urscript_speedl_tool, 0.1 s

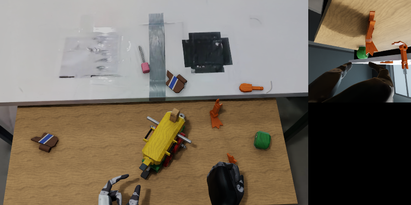R 212 881 204, 66 50 56, -65 1 76, 35, tips 0 99 171, 1 152 187, -13 98 116, -31 103 119, -51 105 116. L -55 854 170, 64 -28 72, -74 1 67, 32, tips 36 90 174, 37 140 185, 37 94 119, 53 96 115, 70 102 112. Camera 905, 0 91 42, 100 0 0

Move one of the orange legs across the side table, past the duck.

speedl(in_tool([0.022, 0.035, 0.004, 0.02, -0.15, 0.11]), a=5) # right
rq_move(161) # right
set_thumb([0.000, 0.000, 0.000]) # right
set_index([0.000, 0.000, 0.000]) # right
set_middle([0.000, 0.000, 0.000]) # right
set_ring([0.000, 0.000, 0.000]) # right
set_little([0.000, 0.000, 0.000]) # right
speedl(in_tool([0.000, 0.000, 0.000, 0.00, 0.00, 0.00]), a=5) # left
rq_move(140) # left
set_thumb([0.000, 0.000, 0.000]) # left
set_index([0.000, 0.000, 0.000]) # left
set_middle([0.000, 0.000, 0.000]) # left
set_ring([0.000, 0.000, 0.000]) # left
set_little([0.000, 0.000, 0.000]) # left
